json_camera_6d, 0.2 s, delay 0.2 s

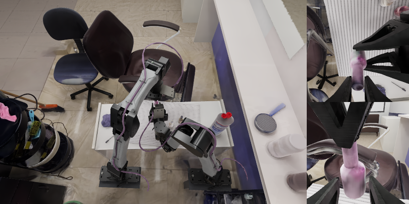R 16 17 935, -12 -86 50, 99 -11 3, 34. L 12 -23 886, 2 47 88, -14 88 -46, 15. Camera 974, -2 -48 -88
{"right": {"position": [0.016, 0.017, 0.935], "rotation": [-0.029, -0.497, -0.867, 0.993, -0.115, 0.032], "gripper": 0.034}, "left": {"position": [0.012, -0.023, 0.886], "rotation": [0.991, 0.112, -0.079, -0.136, 0.875, -0.464], "gripper": 0.015}}

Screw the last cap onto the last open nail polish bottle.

{"right": {"position": [0.015, 0.014, 0.941], "rotation": [-0.044, -0.504, -0.863, 0.992, -0.126, 0.023], "gripper": 0.000}, "left": {"position": [0.010, -0.021, 0.885], "rotation": [0.990, 0.115, -0.077, -0.138, 0.871, -0.472], "gripper": 0.000}}
